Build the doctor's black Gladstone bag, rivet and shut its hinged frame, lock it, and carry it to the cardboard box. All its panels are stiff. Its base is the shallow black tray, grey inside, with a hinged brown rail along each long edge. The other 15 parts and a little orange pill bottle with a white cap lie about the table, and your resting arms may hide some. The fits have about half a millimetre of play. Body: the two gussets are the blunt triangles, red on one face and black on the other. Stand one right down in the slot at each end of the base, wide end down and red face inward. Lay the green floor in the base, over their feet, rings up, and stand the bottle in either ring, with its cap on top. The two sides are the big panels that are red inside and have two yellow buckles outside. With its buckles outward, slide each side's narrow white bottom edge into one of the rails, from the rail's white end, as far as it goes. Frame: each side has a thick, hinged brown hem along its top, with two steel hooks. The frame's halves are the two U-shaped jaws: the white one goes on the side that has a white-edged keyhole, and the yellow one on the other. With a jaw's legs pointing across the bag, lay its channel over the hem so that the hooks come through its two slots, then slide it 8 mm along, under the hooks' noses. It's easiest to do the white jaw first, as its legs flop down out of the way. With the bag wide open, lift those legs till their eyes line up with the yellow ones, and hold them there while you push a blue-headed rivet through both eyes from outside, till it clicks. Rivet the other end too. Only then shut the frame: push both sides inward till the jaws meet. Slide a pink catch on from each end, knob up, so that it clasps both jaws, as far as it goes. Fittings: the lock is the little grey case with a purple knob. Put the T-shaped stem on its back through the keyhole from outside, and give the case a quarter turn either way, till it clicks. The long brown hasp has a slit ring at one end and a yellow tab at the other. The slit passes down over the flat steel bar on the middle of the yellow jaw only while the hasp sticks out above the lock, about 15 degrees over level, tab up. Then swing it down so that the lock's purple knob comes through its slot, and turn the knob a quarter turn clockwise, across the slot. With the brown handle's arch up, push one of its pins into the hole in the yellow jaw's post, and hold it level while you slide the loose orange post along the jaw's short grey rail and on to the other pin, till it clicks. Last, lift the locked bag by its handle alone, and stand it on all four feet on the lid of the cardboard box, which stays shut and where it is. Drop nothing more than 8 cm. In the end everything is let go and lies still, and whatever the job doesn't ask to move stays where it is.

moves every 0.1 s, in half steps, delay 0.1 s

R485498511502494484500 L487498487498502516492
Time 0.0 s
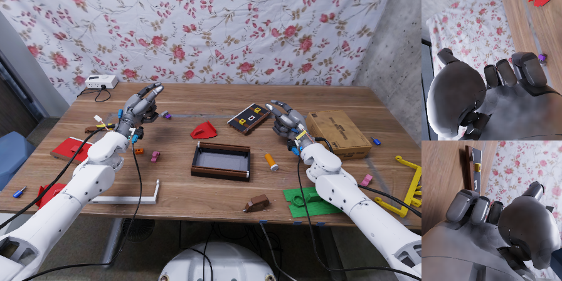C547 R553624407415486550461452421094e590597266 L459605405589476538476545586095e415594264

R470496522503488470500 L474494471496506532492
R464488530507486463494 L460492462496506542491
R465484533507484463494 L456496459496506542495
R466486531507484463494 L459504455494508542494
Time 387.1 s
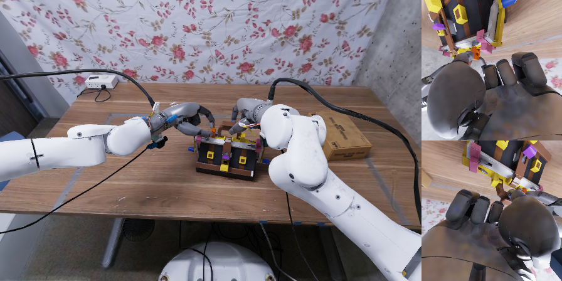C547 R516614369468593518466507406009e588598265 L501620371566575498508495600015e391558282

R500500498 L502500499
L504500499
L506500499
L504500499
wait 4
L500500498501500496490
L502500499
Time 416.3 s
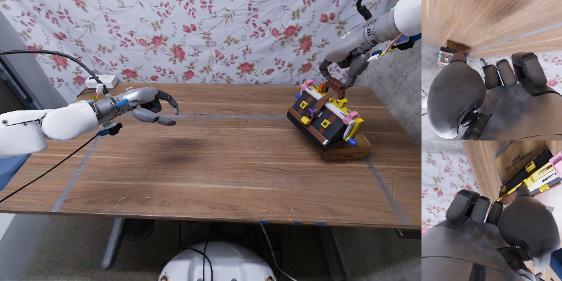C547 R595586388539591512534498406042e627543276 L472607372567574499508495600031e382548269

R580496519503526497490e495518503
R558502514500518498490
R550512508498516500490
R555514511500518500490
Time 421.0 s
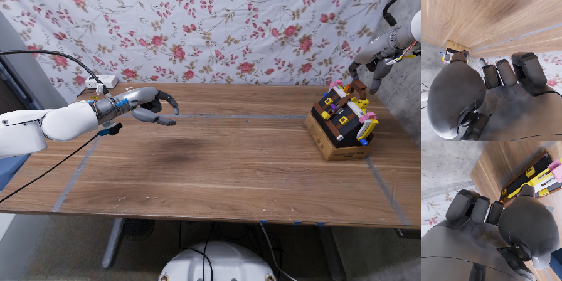C547 R620591395543590501508498400063e625549278 L472607372567574499508495600031e382548269

R475434502
R474434504
R472434504
R483456504
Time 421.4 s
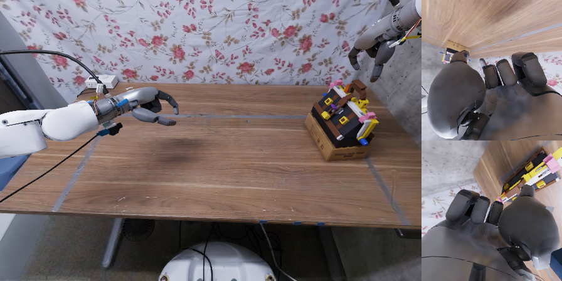C547 R615580394543590501508498400063e624547281 L472607372567574499508495600031e382548269

R493480504e504486499
R502496500e505488495
R504498499
R504496501
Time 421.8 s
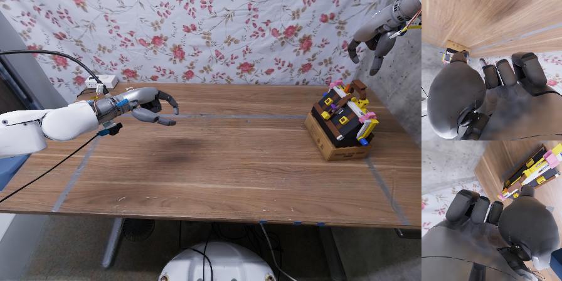C547 R613576395543590502508498400063e624545282 L472607372567574499508495600031e382548269

hold
hold
hold
hold
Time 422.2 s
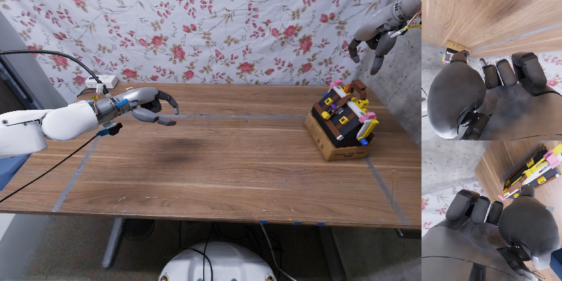C547 R613576395542591502508499400063e624545282 L472607372567574499508495600031e382548269

hold
hold
hold
hold
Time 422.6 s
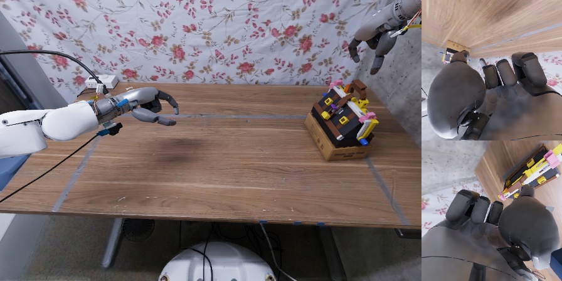C547 R613576395543590502508499400063e624545282 L472607372567574499508495600031e382548269

hold
hold
hold
hold
